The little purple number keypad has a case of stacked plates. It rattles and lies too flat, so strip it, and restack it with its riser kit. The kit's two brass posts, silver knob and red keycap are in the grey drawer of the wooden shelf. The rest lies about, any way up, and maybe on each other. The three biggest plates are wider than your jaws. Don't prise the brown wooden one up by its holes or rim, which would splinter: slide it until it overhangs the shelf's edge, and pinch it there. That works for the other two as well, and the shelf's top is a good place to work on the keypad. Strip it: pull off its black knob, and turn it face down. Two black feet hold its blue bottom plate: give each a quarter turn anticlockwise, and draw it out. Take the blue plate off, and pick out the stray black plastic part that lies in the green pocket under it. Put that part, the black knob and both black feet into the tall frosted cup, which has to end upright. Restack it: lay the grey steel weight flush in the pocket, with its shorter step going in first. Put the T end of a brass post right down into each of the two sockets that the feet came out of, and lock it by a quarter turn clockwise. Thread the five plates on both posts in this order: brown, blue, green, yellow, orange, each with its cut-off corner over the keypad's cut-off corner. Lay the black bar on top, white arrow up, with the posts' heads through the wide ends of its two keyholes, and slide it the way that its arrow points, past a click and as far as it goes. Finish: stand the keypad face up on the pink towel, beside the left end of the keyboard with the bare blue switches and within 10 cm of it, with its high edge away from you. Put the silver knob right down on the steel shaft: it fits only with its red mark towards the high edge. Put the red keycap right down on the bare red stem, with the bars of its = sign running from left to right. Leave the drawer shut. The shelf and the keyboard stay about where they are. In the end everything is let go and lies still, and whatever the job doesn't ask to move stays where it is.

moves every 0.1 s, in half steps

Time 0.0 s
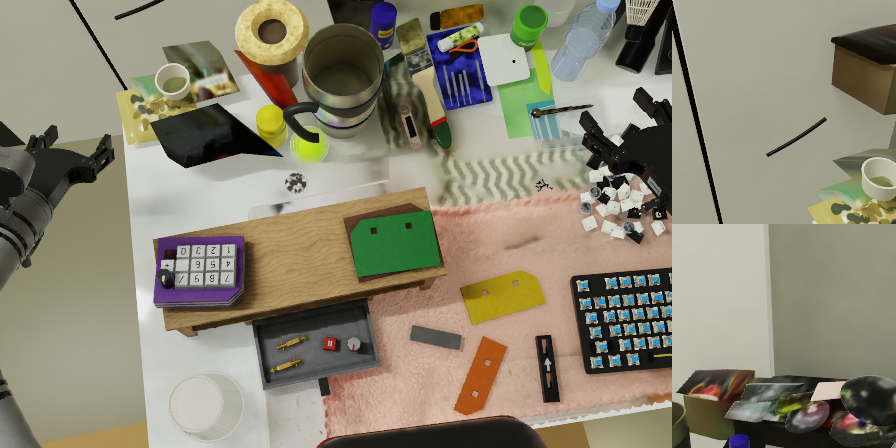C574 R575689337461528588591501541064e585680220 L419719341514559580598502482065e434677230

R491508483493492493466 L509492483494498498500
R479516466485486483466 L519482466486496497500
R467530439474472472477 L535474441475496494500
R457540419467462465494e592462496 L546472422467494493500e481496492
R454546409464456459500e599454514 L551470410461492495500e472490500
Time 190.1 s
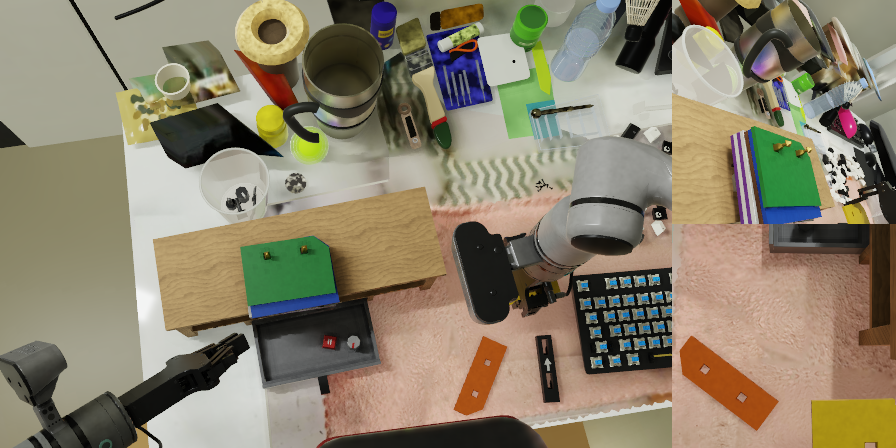C574 R551722295500600501477500597052e599622284 L474700274573545552561422482011e412622261

R426418504502504498490 L515488485510532551500e532384523
R414430505502502498490 L511494487510530543500
R400444504502502500490 L507506487505524532500
R396452505502502500490 L507506493504518522500
R392462503502502500490 L502506496501510512500
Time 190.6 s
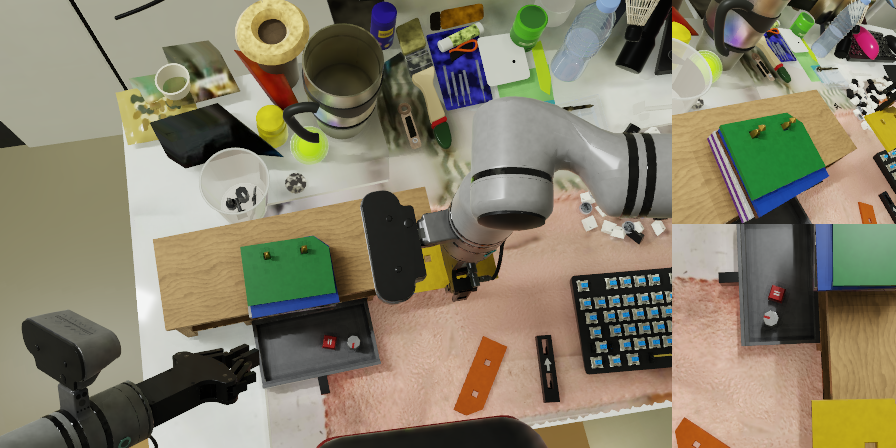C574 R530707297501600502482498598052e581616291 L476700271566563541575445463011e421604266

R388470503
R386478501500500498490e386508501
R386484499e383512492
R387492497500500498490
R386496499500502500490
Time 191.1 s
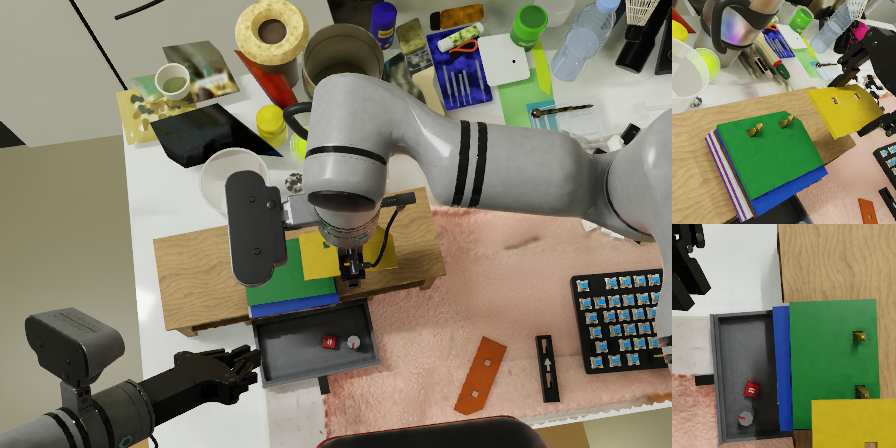C574 R499701300501600503486497599052e551617289 L477700271566564539575446462011e422603266

R396508499
R407520496
R447534492
R481542490
R502528496
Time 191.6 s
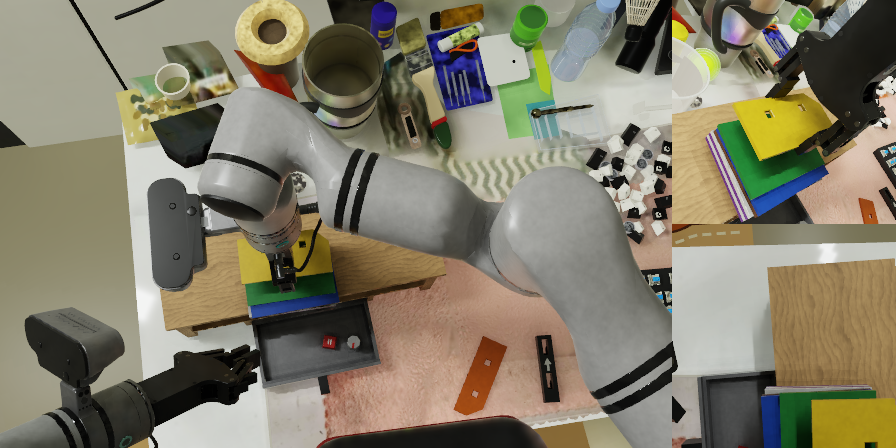C574 R484707299501600503486497599052e533620281 L477700271566564539575446462011e422603266

R502510500
hold
hold
R500508498502500498490
R500516498
R500518498
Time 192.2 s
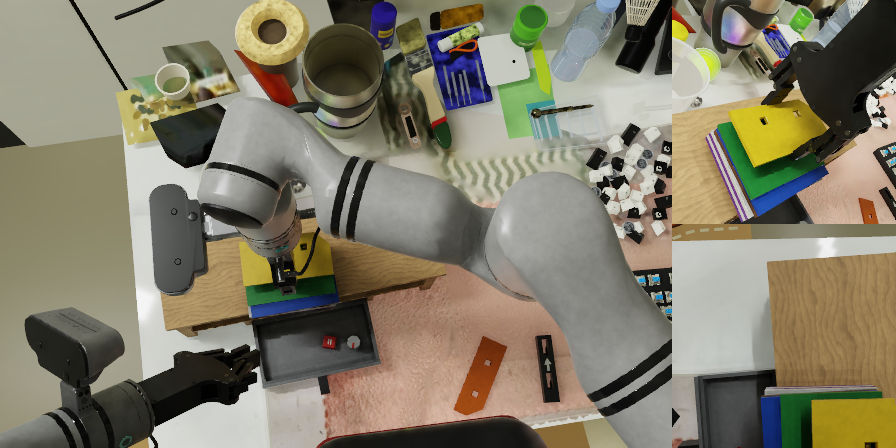C574 R484709299502600504486497599052e532621281 L477700271566564539575446462011e422603266

R500514500
R500514500
R500514500
R500516500
R500516502
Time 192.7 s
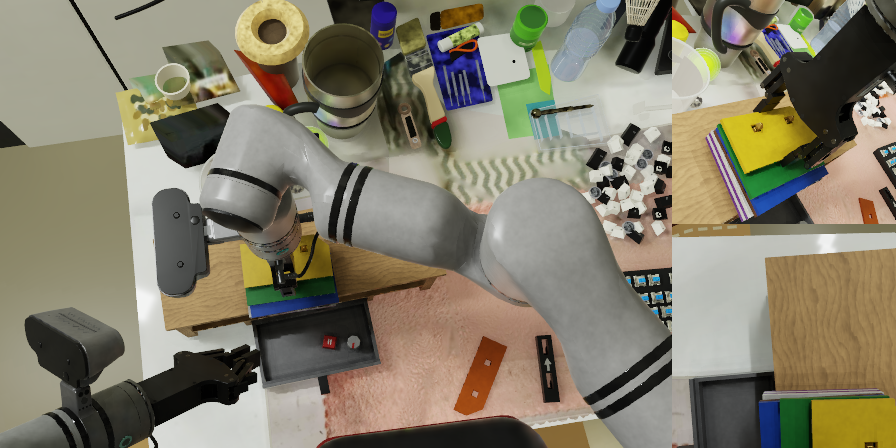C574 R484713299502600504486497599052e532623280 L477700271566564539575446462011e422603266

R500510500
R502504498
R502504498
hold
hold
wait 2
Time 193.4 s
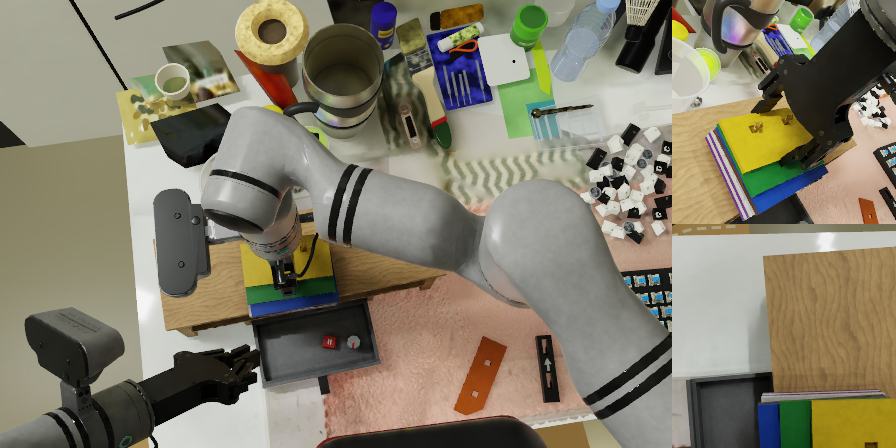C574 R484713300502600504486496599052e532624280 L477700271566564539575446462011e422603266

R500502498500500500514
R500502498500500500511
R500500498500500500509
hold
hold
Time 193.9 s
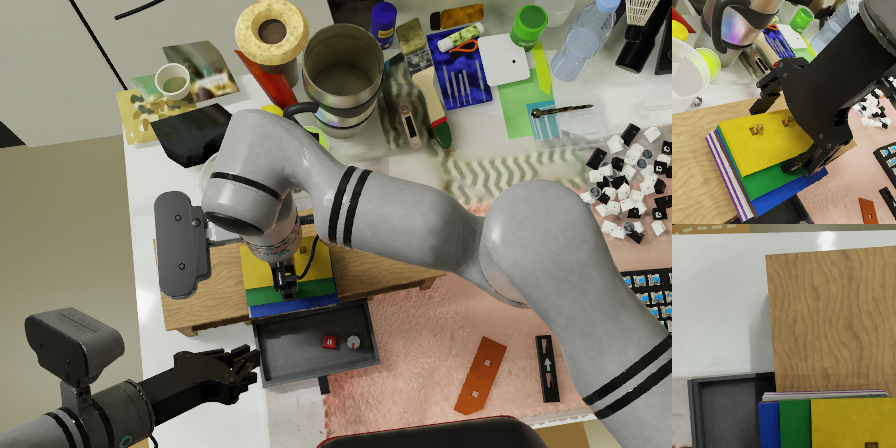C574 R484714299502600504486497599061e532624280 L477700271566564539575446462011e422603266

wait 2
R500480502
R500462502
R510454505500490500500
R523454508498482500500
R561470505498466500500
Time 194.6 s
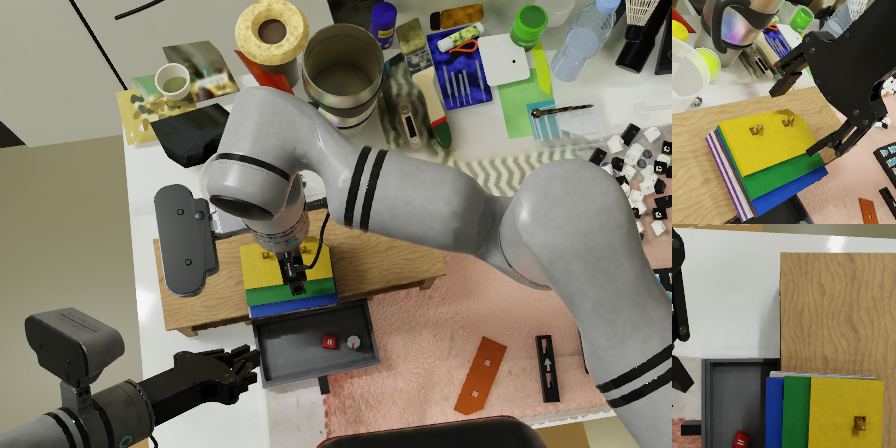C574 R487706299501600503474497597061e538620283 L477700271566564539575446462011e422603266

R592488500498452500500
R614508493498450498500
R615518488498454498500
R608530477498458500500e614532517
R604536473500462502500e611538505
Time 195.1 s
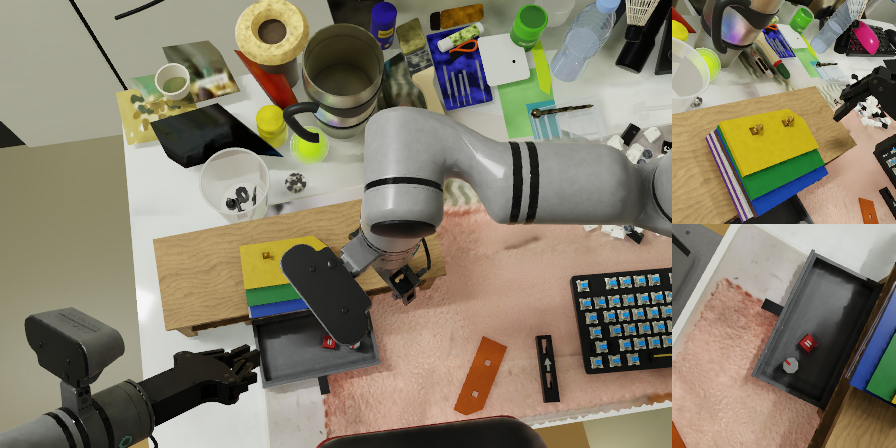C574 R514710294501600502435499576061e566622291 L477700271566564539575446462011e422603266

R606542467498464500500
R602544466498466500500
R597548462500470500500
R595550460500472500500
R587550461498474500500
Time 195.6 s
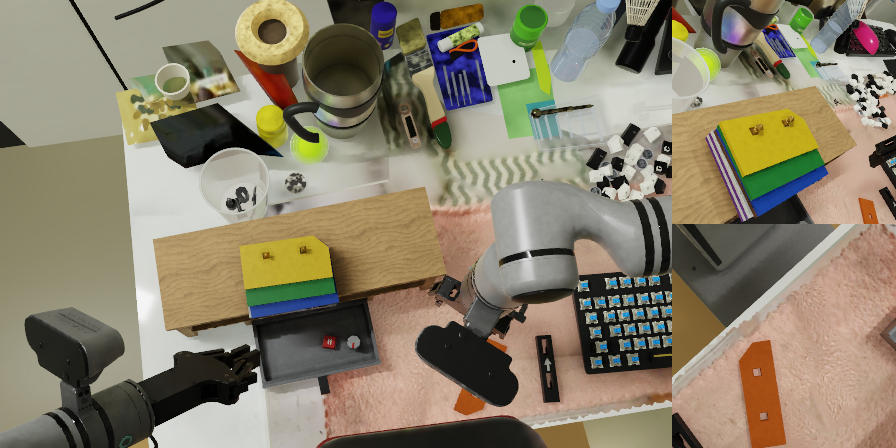C574 R539722283500600500414500551061e589629287 L477700271566564539575446462011e422603266

R579548461498478500500
R560538471500486502500
R542528478500492502500
R519514492
R506504498
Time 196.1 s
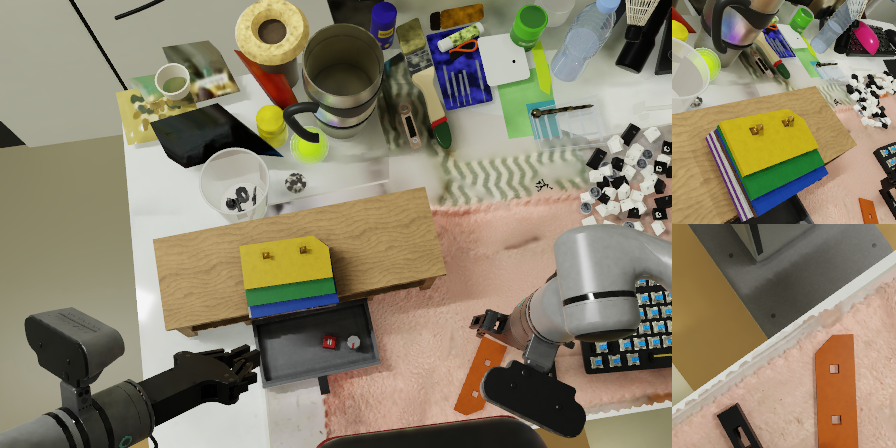C574 R551730277500600500409500542061e601632281 L477700271566564539575446462011e422603266

hold
hold
hold
hold
R493512491500500500487
R488526479500500500487
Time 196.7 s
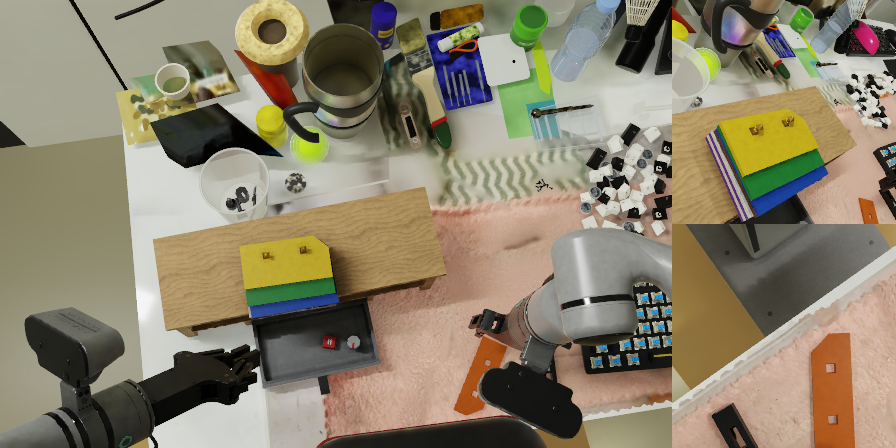C574 R550731277500600500410499543054e600634281 L477700271566564539575446462011e422603266

R483546459500498500491
R478558450
R478554456
R484548471
R491538487
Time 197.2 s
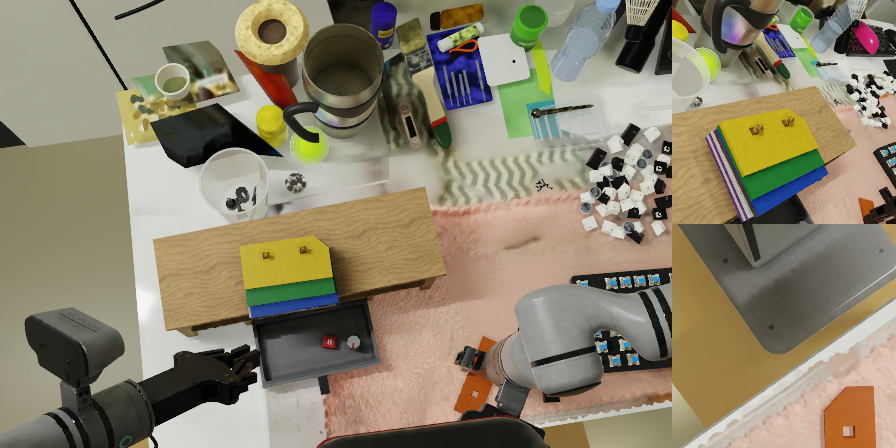C574 R546743268500600501409500542049e596645279 L477700271566564539575446462011e422603266

R495532492e500538476
R498518500e505528482
R502506496
hold
hold
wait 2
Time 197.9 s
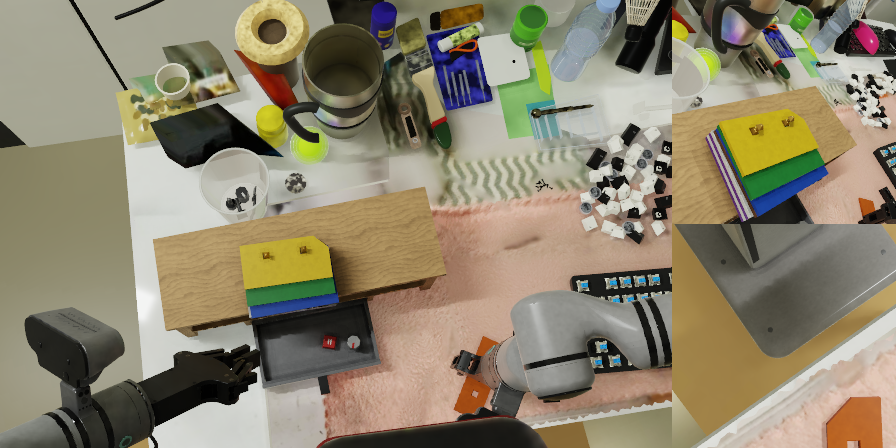C574 R546747267500600500409499542049e596650276 L477700271566564539575446462011e422603266

R500500500500500498460
R500500500500500500460
R500500502500500500464
R500500502500500500467
R500500502500500500467
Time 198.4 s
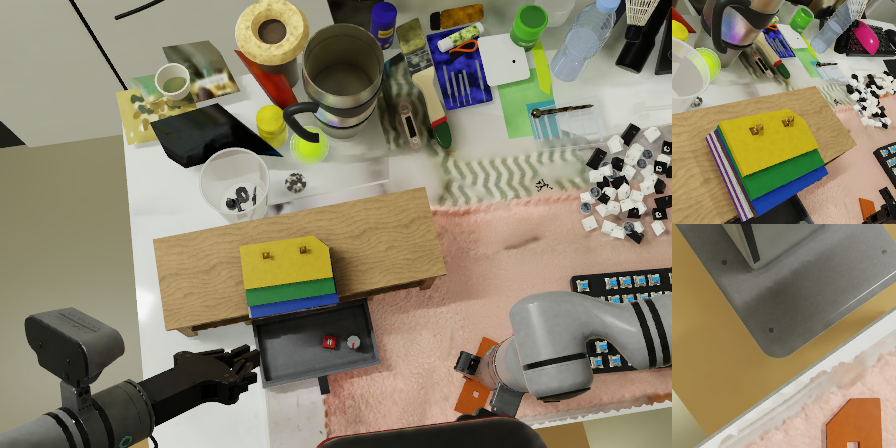C574 R546747267500600500409500542034e596650277 L477700271566564539575446462011e422603266

R500500500500500500467
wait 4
R500482502
R500464502
R500452502500492500490
R500446498500484498490
R488436501502464498490
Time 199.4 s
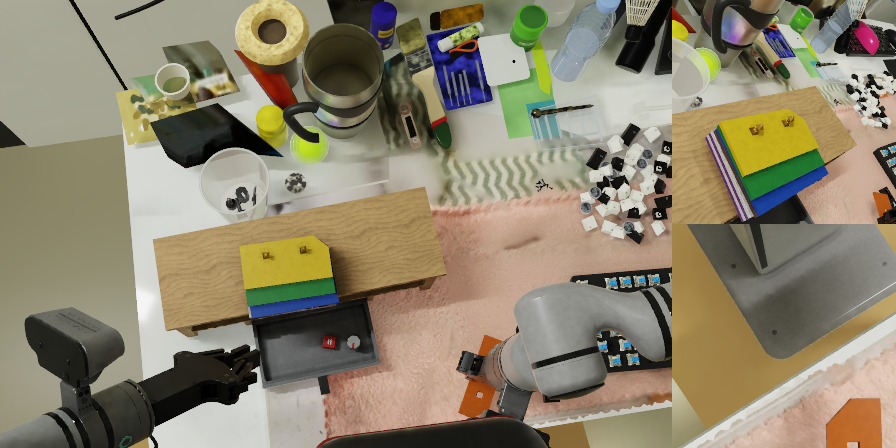C574 R545738267500600500407500537034e595645280 L477700271566564539575446462011e422603266

R474430504502446500490e467452537
R459424515502434500490
R449422520502424500490
R436426529504420500490
R433432536504422498490
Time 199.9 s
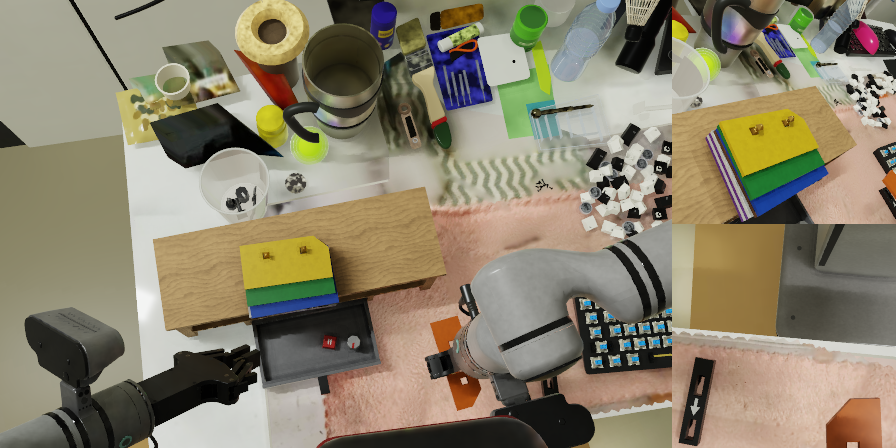C574 R532717271500600501406500467034e580629290 L477700271566564539575446462011e422603266

R423438540504422498490
R419444543502422500490
R412452547502422500490
R410458552504424498490
R406466552502428498490
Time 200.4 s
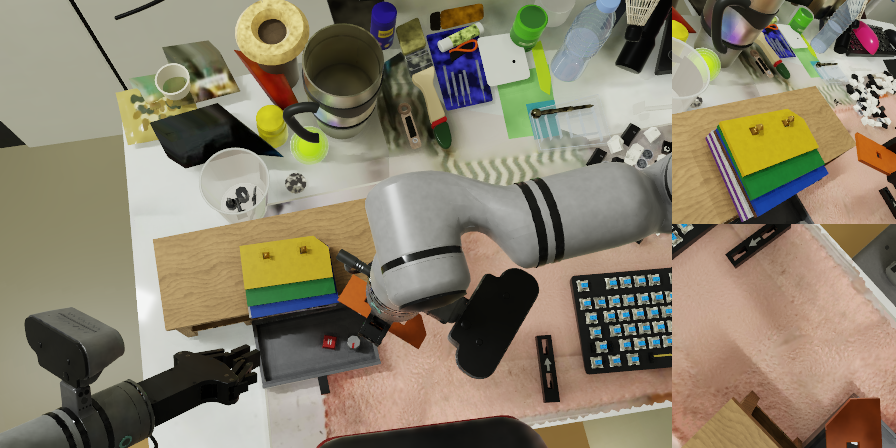C574 R510704284499600503453503412034e562618291 L477700271566564539575446462011e422603266

R406472554502430498490
R404482556502434498490
R404490556502438498490
R418504549500450498490
R429516542500460498490
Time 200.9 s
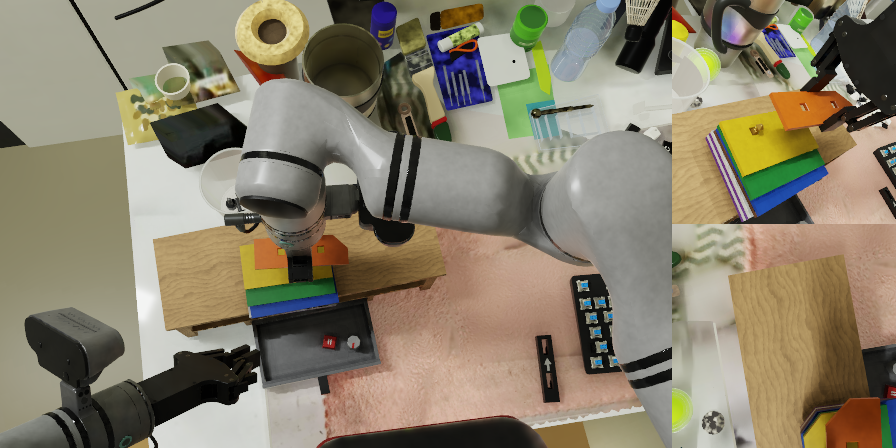C574 R487702300499600504509504400034e541617285 L477700271566564539575446462011e422603266

R459532519500480498490
R484544497
R498530494
R500510500
hold
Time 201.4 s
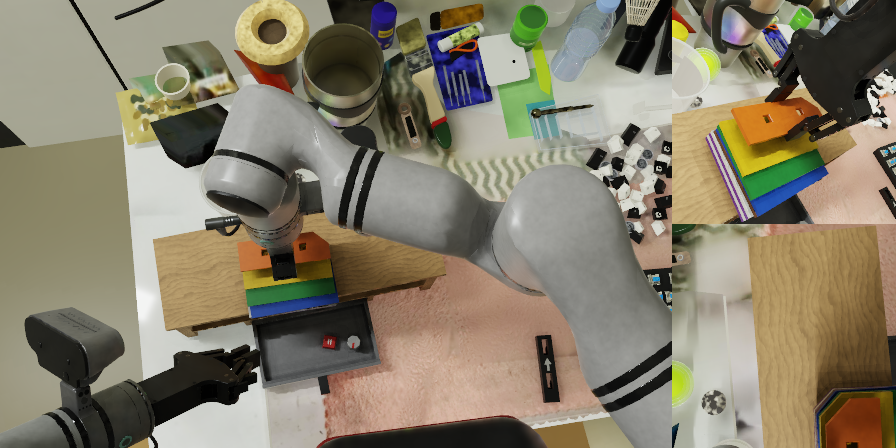C574 R484707301499600504514504401034e534621282 L477700271566564539575446462011e422603266

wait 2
R500508502
R500516500502502502490
R502518498
R500514500
R500516502
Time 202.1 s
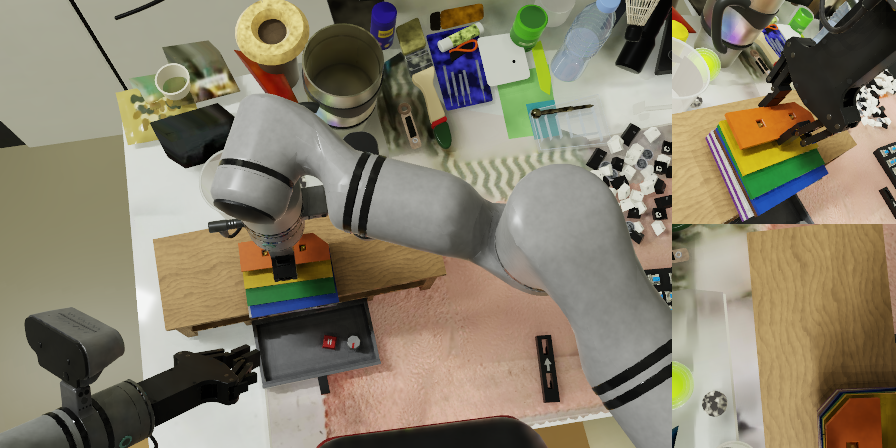C574 R483711302498600505513505401034e535622282 L477700271566564539575446462011e422603266

R500518500
R500512498
R500504500
hold
hold
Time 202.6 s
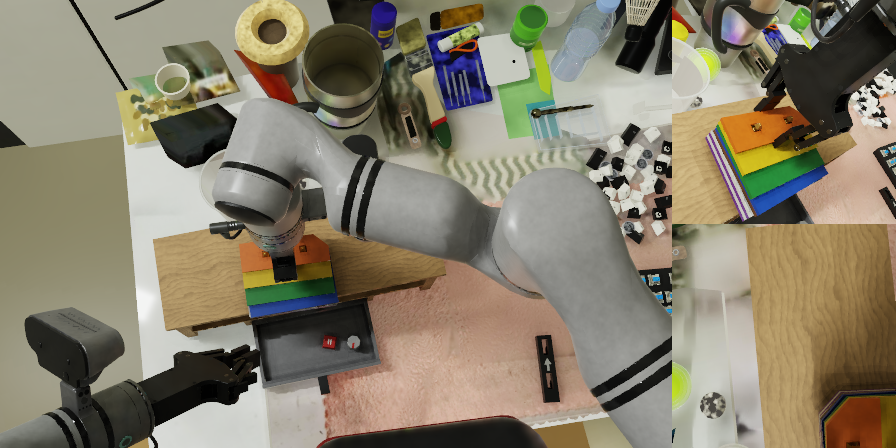C574 R483712302498600505513505401034e534623282 L477700271566564539575446462011e422603266

hold
hold
R500500498500500500514
R502500498500500500511
R500500500500500500509
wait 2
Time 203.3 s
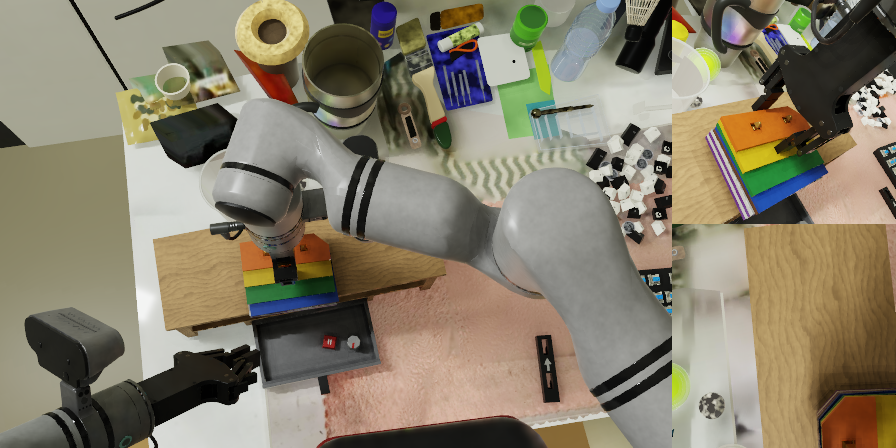C574 R484712301498600505513505401043e534623282 L477700271566564539575446462011e422603266

hold
hold
R500482500
R502462500
R516454497500508500500
R532458493498516500500
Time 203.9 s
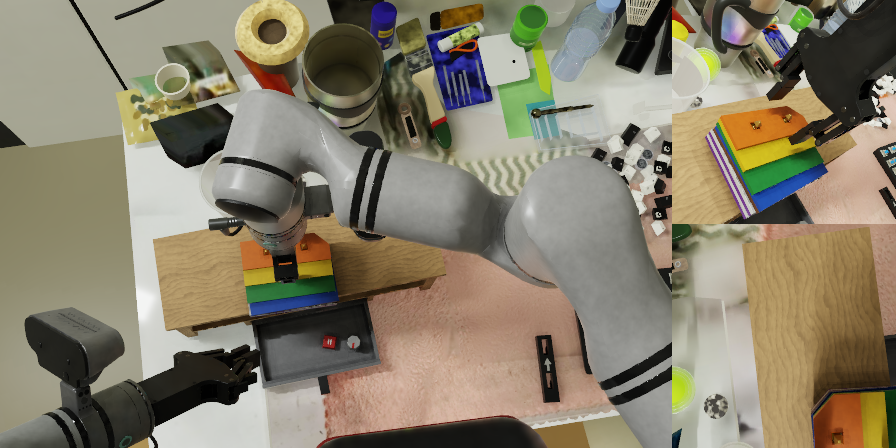C574 R485706301499600505509505401043e538620284 L477700271566564539575446462011e422603266

R567474486498536500500
R597486482498552502500
R617498480498556502500
R621504484498562500500
R619512480498560500500e615526513
